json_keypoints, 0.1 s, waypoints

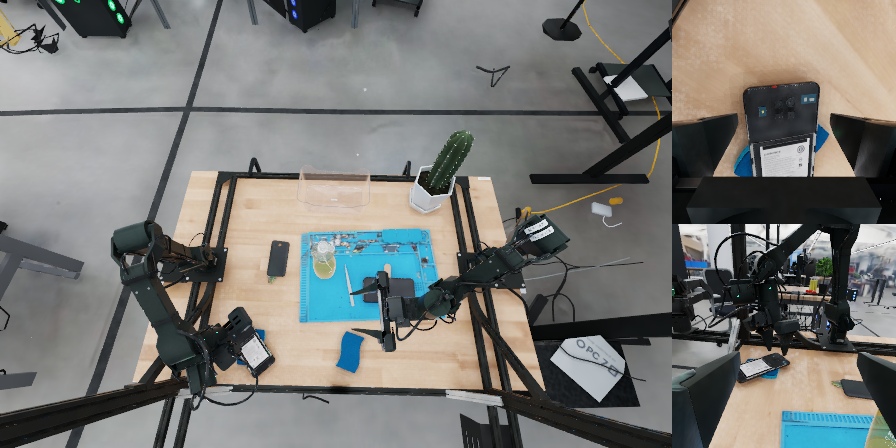R -167 -30 221, -6 100 -3, 100 6 5, 79. L -217 321 47, 19 -20 -96, 62 -74 27, 80. Camera -247 24 929, 41 0 -91, 2 -100 1
{"right": {"points": [-159.8, -149.5, 225.1, -216.4, -32.8, 218.6, -117.8, -26.7, 223.4]}, "left": {"points": [-239.1, 345.0, 162.6, -185.8, 284.2, 60.9, -247.7, 357.6, 33.6]}}

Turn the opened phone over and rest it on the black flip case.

{"right": {"points": [-165.1, -148.2, 226.1, -218.4, -29.7, 225.4, -118.8, -26.8, 225.7]}, "left": {"points": [-240.1, 346.0, 163.6, -186.5, 285.3, 61.9, -248.4, 358.7, 34.5]}}
